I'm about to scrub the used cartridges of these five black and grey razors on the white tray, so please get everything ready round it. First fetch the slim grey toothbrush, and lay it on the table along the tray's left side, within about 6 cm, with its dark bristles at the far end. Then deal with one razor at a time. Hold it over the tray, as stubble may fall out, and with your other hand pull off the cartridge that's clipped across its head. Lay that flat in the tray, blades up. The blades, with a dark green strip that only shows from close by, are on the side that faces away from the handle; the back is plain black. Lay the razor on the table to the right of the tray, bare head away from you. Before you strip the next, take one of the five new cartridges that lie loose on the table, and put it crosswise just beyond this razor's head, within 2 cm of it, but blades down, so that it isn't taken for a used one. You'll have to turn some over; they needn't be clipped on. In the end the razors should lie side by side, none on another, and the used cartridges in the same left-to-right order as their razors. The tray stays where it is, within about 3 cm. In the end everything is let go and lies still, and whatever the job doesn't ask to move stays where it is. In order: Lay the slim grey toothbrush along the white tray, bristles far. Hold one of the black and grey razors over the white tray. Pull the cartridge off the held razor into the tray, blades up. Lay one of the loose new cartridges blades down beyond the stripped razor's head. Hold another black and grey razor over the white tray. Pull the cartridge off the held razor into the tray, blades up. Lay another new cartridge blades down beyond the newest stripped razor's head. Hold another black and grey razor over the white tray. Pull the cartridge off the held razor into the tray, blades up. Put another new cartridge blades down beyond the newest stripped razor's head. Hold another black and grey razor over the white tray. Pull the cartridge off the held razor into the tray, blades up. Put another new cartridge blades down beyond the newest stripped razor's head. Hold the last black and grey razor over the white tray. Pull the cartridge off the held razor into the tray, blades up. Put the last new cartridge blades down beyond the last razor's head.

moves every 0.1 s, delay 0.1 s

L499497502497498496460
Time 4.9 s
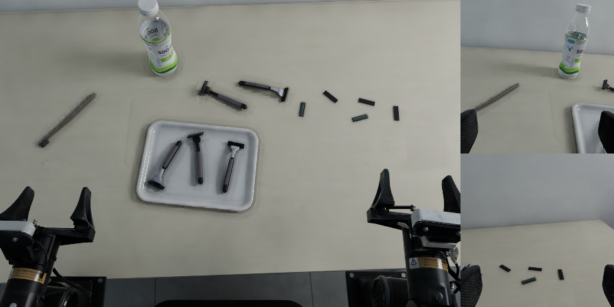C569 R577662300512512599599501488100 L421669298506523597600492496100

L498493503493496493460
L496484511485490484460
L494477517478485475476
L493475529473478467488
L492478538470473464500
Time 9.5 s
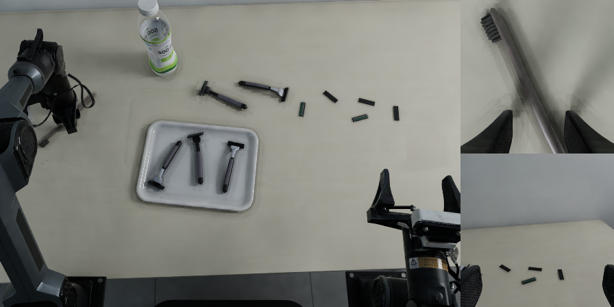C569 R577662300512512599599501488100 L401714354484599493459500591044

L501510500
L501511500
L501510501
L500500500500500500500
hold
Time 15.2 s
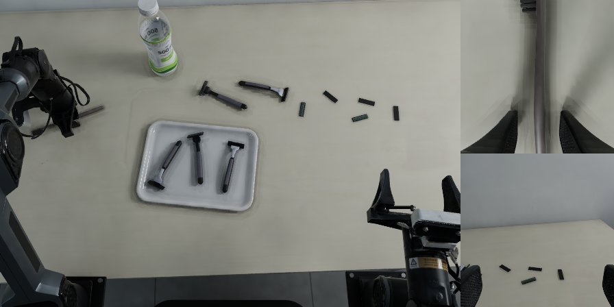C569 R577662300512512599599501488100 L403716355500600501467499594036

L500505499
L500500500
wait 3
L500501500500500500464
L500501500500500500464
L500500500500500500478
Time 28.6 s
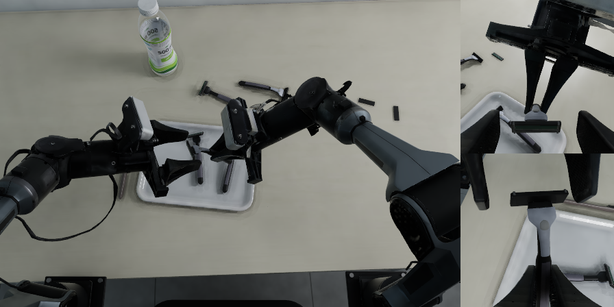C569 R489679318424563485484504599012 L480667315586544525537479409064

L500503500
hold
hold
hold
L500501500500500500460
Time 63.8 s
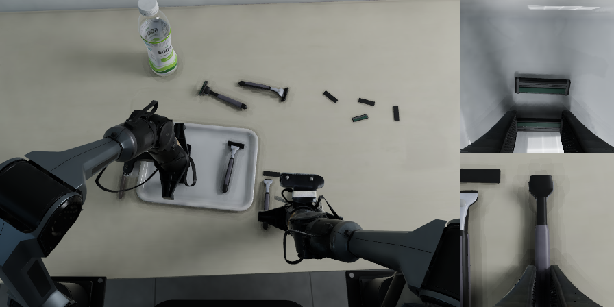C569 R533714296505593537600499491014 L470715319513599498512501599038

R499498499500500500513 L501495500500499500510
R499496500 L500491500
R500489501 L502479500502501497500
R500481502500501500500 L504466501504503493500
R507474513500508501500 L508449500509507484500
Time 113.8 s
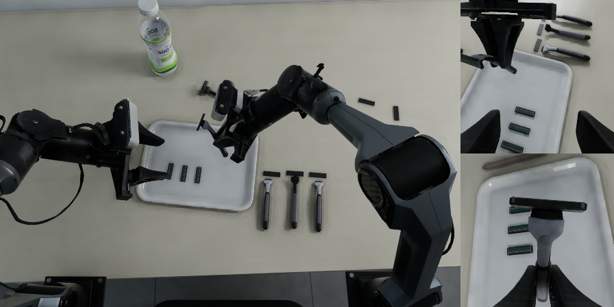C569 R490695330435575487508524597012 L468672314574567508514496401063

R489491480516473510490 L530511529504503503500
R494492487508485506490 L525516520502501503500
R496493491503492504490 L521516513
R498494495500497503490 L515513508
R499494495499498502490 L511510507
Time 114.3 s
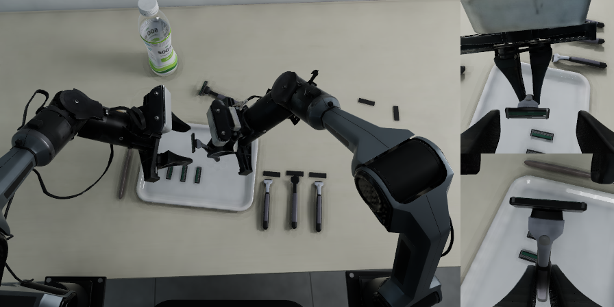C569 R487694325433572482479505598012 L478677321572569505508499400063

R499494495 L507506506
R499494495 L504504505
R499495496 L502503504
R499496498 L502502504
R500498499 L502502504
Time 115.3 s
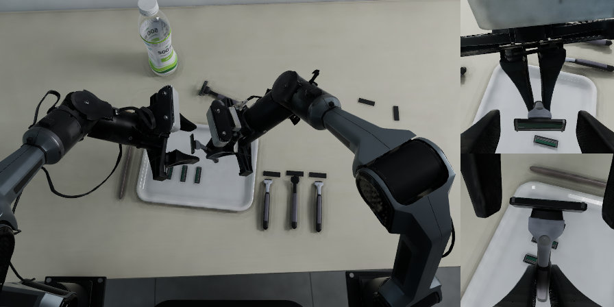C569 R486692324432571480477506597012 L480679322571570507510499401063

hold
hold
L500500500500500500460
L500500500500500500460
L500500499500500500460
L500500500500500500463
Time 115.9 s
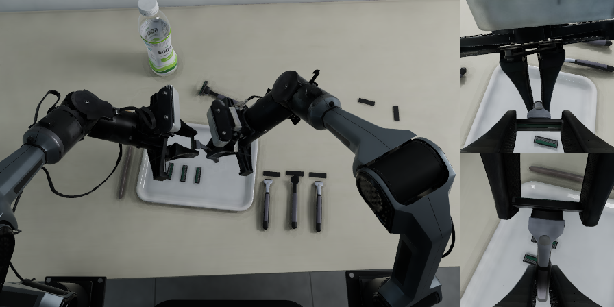C569 R486692324432571480477506597012 L480679322571570507510499400038

L500500500500500500463
L500500500500500500463
L497499500
L495498499
R503500499499502499490 L491495499
R505500498498503498490 L486493498
R520502493493512493490 L485492498
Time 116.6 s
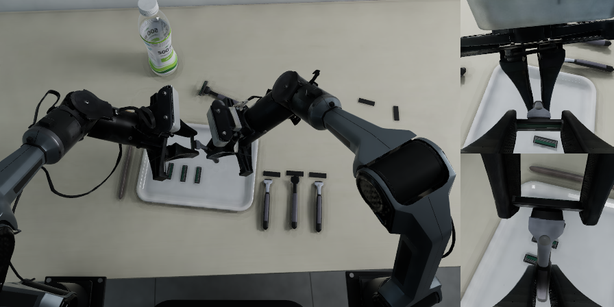C569 R486692323432571480478506597012 L480678322572569506510499400038

R534504490489520488490 L484493499
R553507485482532481490 L492504497501502509490
R564508484478539477490 L500514493500505516490
R571510483476544474490 L509531491500507531490
R573512482476546473490 L513546492501509543490
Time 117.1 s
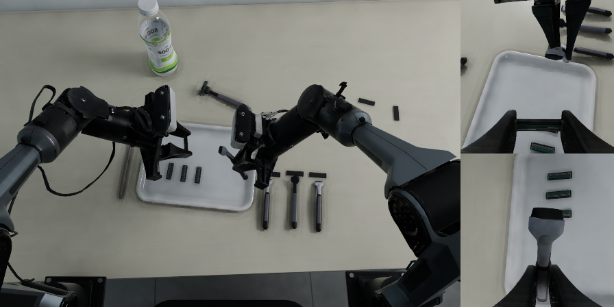C569 R504693316442580484514529595012 L478680322565576505507500400038

R574515481475546472490 L515559493501509551490
R575517480475546472490 L513565494502509555490
R575519478474545473490 L509560496503507548490
R575521475474545473490 L504554496502506541490
R573522475475543473490 L498541498501504526490
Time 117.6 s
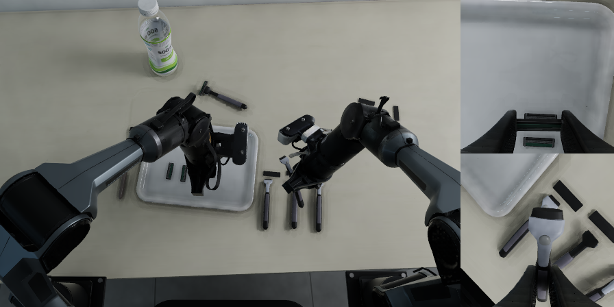C569 R534698306464592483577539551012 L487703318506600501490502400038

R571523475475542474490 L495531501501501515490
R559525480479535478490 L494519502501500507490
R548528482482529482490 L495512503501500504490
R529528488488517488490 L497505503
R516528494494510492490 L498502503
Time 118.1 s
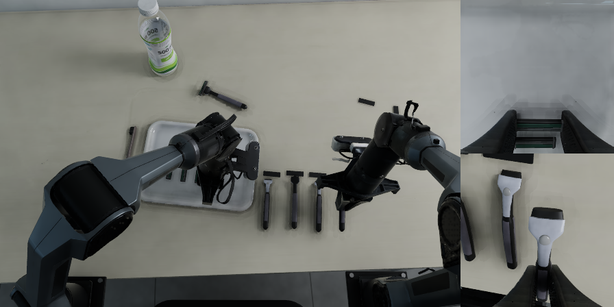C569 R557706296479593468598520495012 L486714317488599500488499401038

R507523500498504496490 L498500503
R504518502500502497490 L498500503
R503512502 L498500503
R503508501 L498500503
R502507500 L498500503
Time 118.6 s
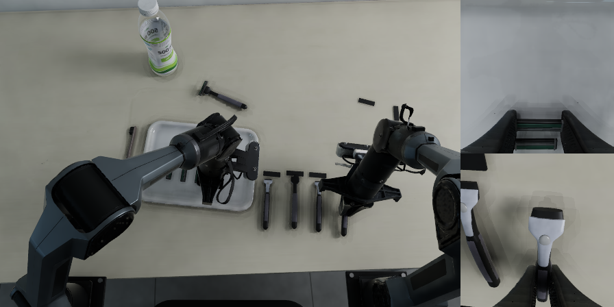C569 R559712296481592467598516490012 L486715317488599501488499401038

R502506500
R502506500
R502506500
R502505500
R501503500
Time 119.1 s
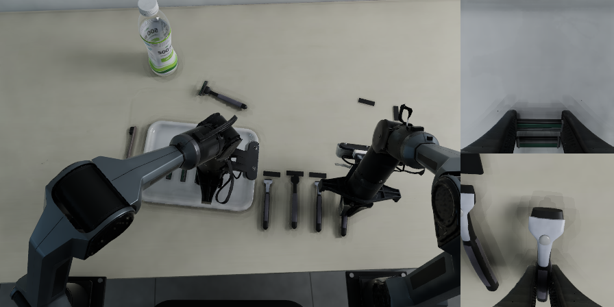C569 R559713296482592467598516489012 L485715318487599502488500401038

R501502500
hold
hold
R501501500500499500517 L500499500500500500514
R501501500500499500517 L500499500500500500511
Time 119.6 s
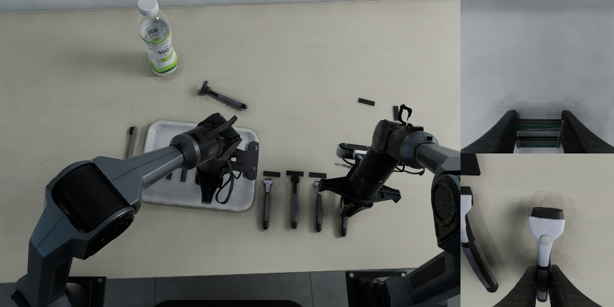C569 R559713296482592467598515488013 L485715317487599502488500401038

R501499500500499500513 L500495500500500500510
R501496500 L500491500
R502489501500500500500 L497478500500499496500
R503483502500501500500 L493466500500499493500
R509476513502509497500 L481452501499498483500
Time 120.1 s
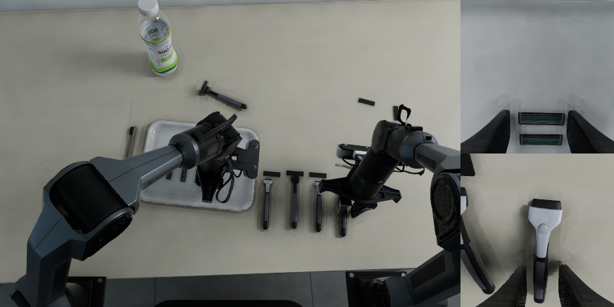C569 R560713295483592466598514489027 L486712318489599503488502401048

R515472525504517494500 L470446500498497475500
R525474542507530489500 L461443501497497466500
R533477554508539486500 L460442503498497459500
R538481562509546484500 L462444504499497458500
R541485565509548483500 L466447503500497459500
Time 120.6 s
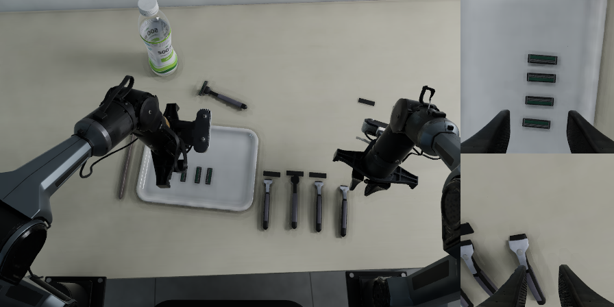C569 R568705309486597478591504458027 L471690320528596500494502400048

R541490565509550483500 L476459499499499468500
R542493566510550482500 L484469495498500475500
R543496567511551482500 L494482493498501485500
R544497568511551482500 L500489493499502492500
R541498564511548483500 L502494494499501496500
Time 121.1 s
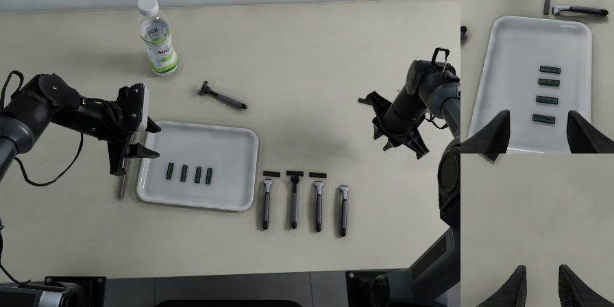C569 R584704335502600494544493410027 L462678323559581501499502400048

R539499559510544484500 L503495494499501497500
R530498543508533488500 L503495494499501497500
R522496529505524491500 L503495494499501497500
R512494513502514495500 L502496495
R506493505500507497500 L501498497
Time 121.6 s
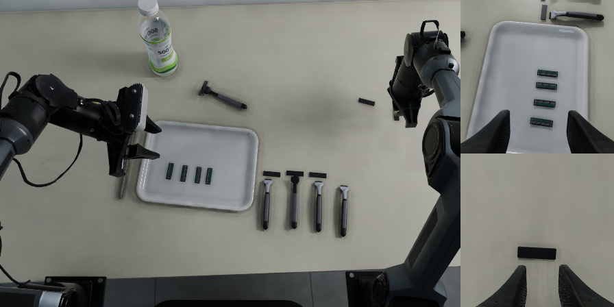C569 R596707354520598500495501400027 L462677322561579501498502400048

R502493501500503499500
R502493500
R501493500
R501493500
R501494501
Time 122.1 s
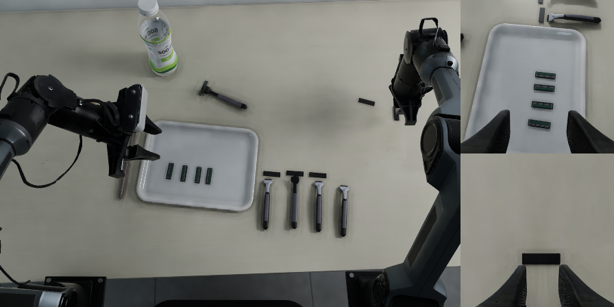C569 R597707355521598499492500400027 L463677321562579500498502400048

R501495501
R500496501
R500497500
R500497500
R500497501
hold
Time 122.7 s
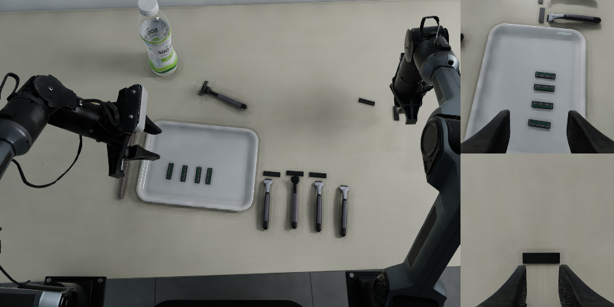C569 R597706355521598499491500400027 L463677321562579500498502400048

hold
hold
hold
R500503500500500500528
R501506500500500500528
R501514500500500500515
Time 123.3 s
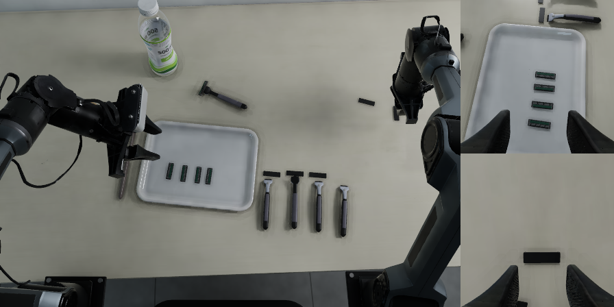C569 R597705355521598499491501400047 L463677321562579500498502400048

R502522500
R503529499
R503533499
R503529498
R503523498
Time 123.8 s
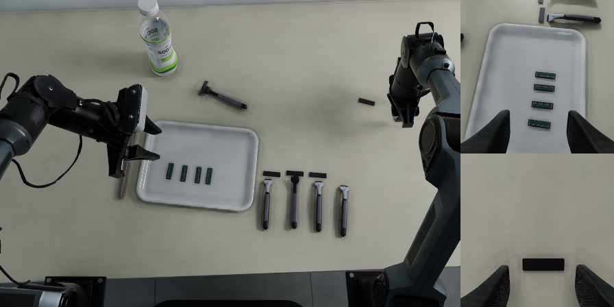C569 R597711355521598499491501400055 L463677321562579500498502400048

R503516497
R503512497
R503510497
R503510497
R503510497
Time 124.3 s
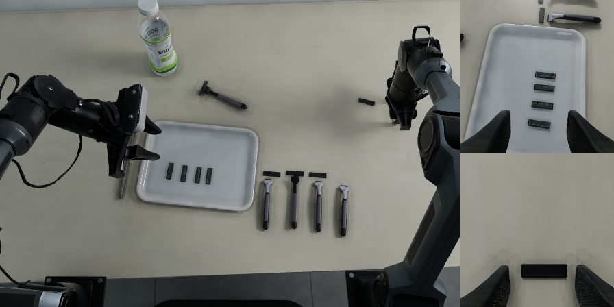C569 R597714356521598499491501400055 L463677321562579500498502400048

R503510497
R502508497
R501505498
R500502499
R500502499
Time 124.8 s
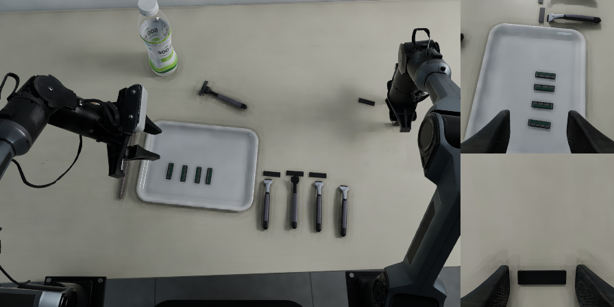C569 R598715355521598499491501400055 L463677321562579500498502400048

R501502499499500500460
R500502499499500500460
R500502500500500500460
R500502500500500500464
R500502500500500500464
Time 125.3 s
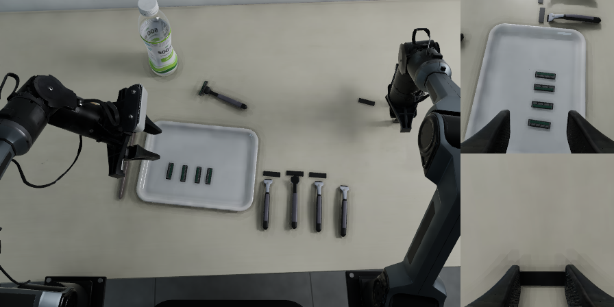C569 R598715355521598498491500400037 L463677321562579500498502400048

R499502500500500500464
R500498500
R500495500
R498486498500497500490
R496476495500495500490
R487468485500485500490
R478462476500475500490
R466465464500461500490
R456471458501450500490
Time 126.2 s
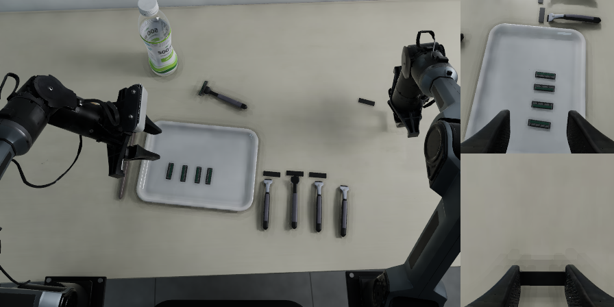C569 R595709348521598500507498400037 L463677321562579500498502400048

R451476455503444500490
R449479453503443500490
R449483453503442501490
R449486453503442501490
R453489456503446501490
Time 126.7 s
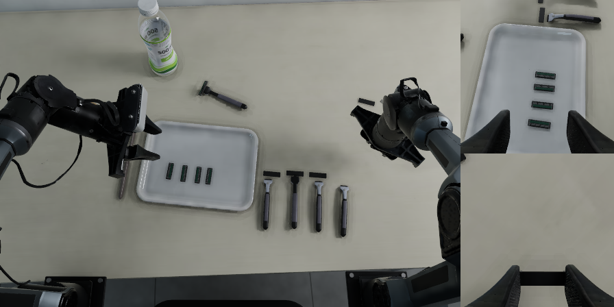C569 R577702327515598513574498433037 L463677321562579500498502400048

R455491458503450501490
R466493470503462501490
R474493480503472501490
R484493492503485501490
R490493498503492501490
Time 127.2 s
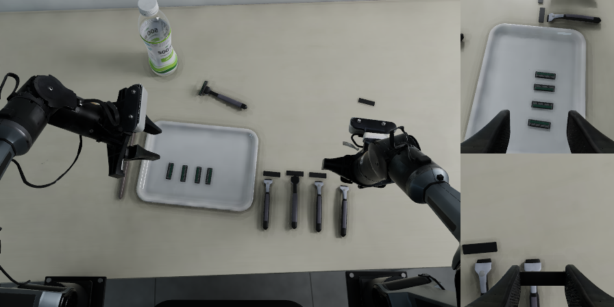C569 R564701312504598518599499484037 L463677321562579500498502400048

R494493502503497501490
R495493503503498501490
R496493503502499501490
R496494503502499502490
R496495502
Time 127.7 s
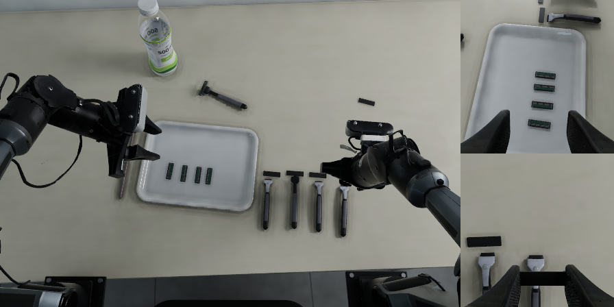C569 R563701312503598519599499487037 L463677321562579500498502400048

R497496502
R499497502
R499498502
hold
hold
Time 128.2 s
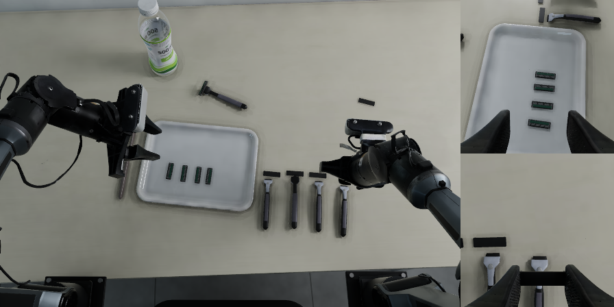C569 R562699312502598521599500488037 L463677321562579500498502400048

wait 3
R501503499
R501506500
R500514502
R500521503
R501529504
R501533504
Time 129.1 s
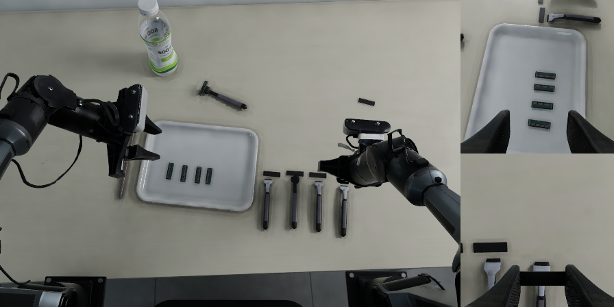C569 R562702313502598521599501488037 L463677321562579500498502400048

R501533504
R502531504
R502524502
R502518501500501499490
R502511499
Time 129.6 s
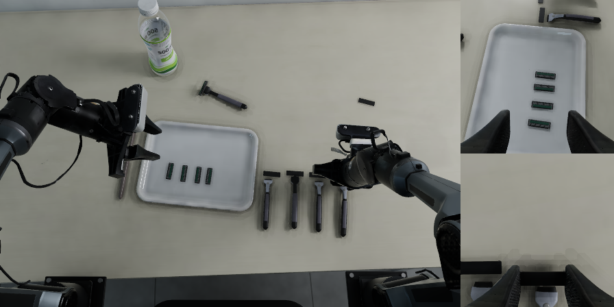C569 R561713315501598521599501489037 L463677321562579500498502400048

R502508498
R502506497
R502506496
R502506496
R502506496
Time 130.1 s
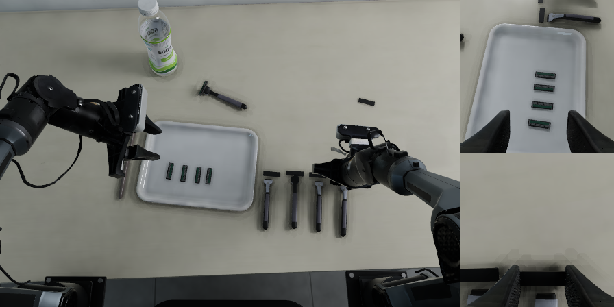C569 R562714316502598521599501487037 L463677321562579500498502400048

R502504497
R501502498
hold
hold
hold
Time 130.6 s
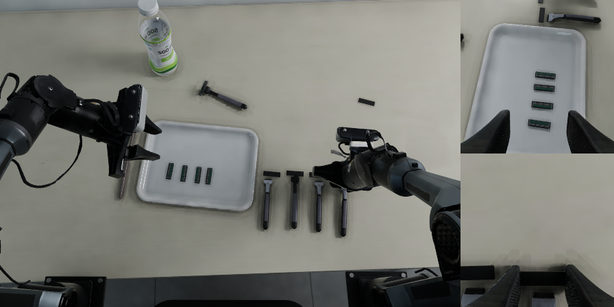C569 R562715315502598521599500488037 L463677321562579500498502400048

R500500500500500500514
R500500500500500500509
R500498500500500500507
R500496500
R500490500
R500483500
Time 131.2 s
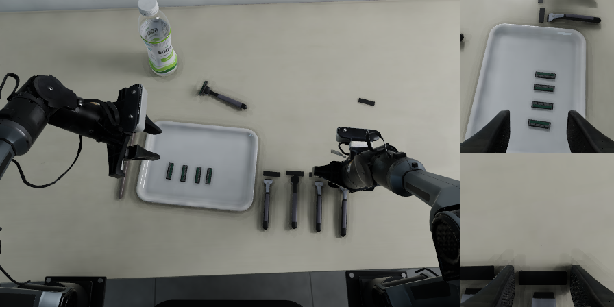C569 R562715315502598521599500488046 L463677321562579500498502400048

R492476507501496499500
R485471513501492499500
R469472524502483499500
R458474532502476498500
R448479539501471497500
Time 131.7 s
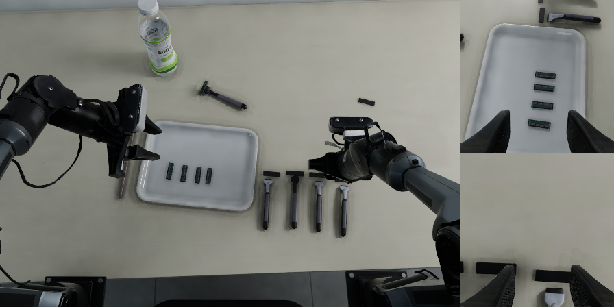C569 R557707320502598522600498499046 L463677321562579500498502400048

R444485541500468496500
R442489542500466496500
R441491542500466496500
R440494542501466496500
R440496541501466495500
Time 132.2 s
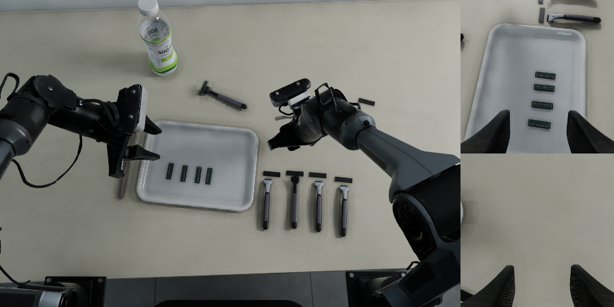C569 R534703339497597523590493543046 L463677321562579500498502400048

R440498541501465495500
R441499541500465495500
R445500538500467496500
R449501534500470496500
R462500524500477497500
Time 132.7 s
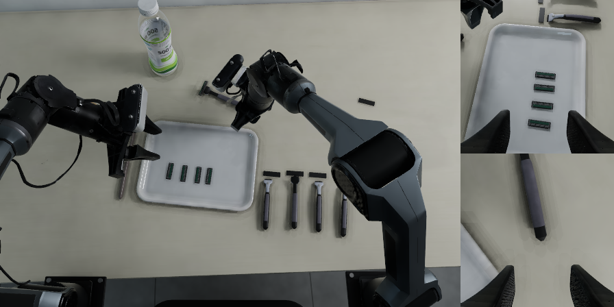C569 R510705358492597522559487580046 L463677321562579500498502400048

R473498515499484498500
R486496506499491500500
R493495502499496500500
R497494499
R497494499
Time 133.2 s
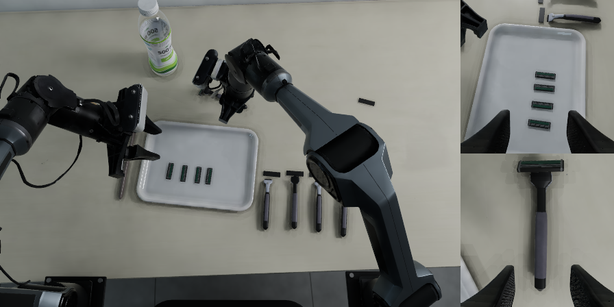C569 R501706363491598520544486589046 L463677321562579500498502400048

R497494499
R497494499
R498495499
R498496499
R499497500
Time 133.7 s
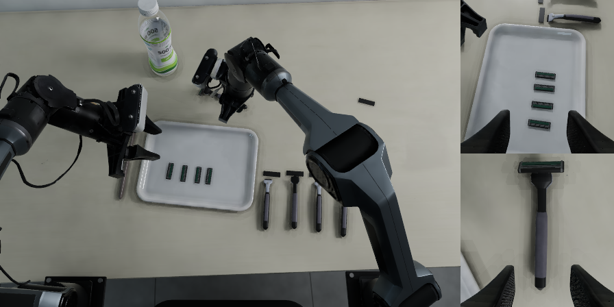C569 R501706363491598520543486589046 L463677321562579500498502400048

R499497500
R499498500
R500498500
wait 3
R499501501500500501482
R499505502500500501482
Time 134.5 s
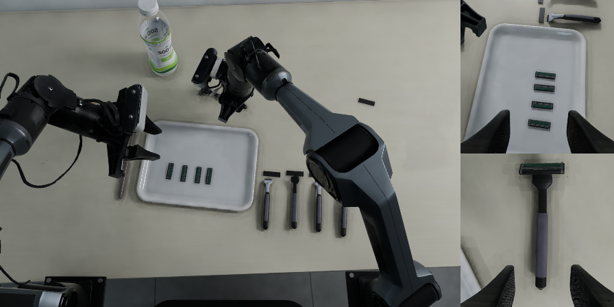C569 R501705363491598519543486589042 L463677321562579500498502400048

R498512503500499501491
R498519505
R498526506
R499531506
R499526505
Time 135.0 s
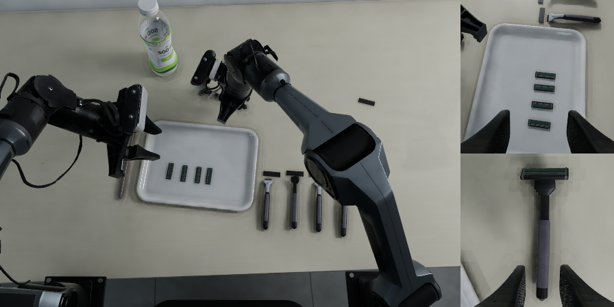C569 R500709364489597520542487590029 L463677321562579500498502400048

R500521505
R501514504
R501509504
R500506503
R501506503
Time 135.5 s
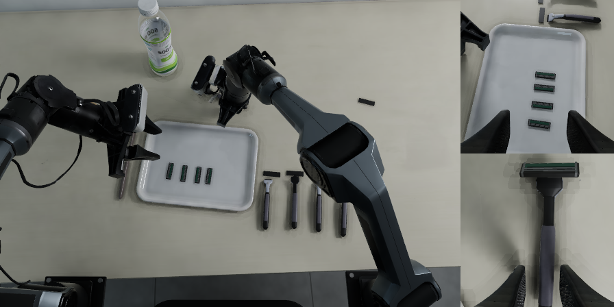C569 R500714364490598519542487590029 L463677321562579500498502400048

R501506503
R501505503
R502504502
R502502501
hold
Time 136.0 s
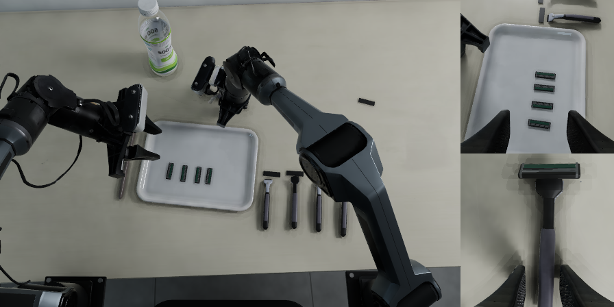C569 R499715365490598519542487590029 L463677321562579500498502400048

hold
hold
hold
hold
R501500500500500500471 L500500500500500500516
R501500500500500500471 L500500500500500500516
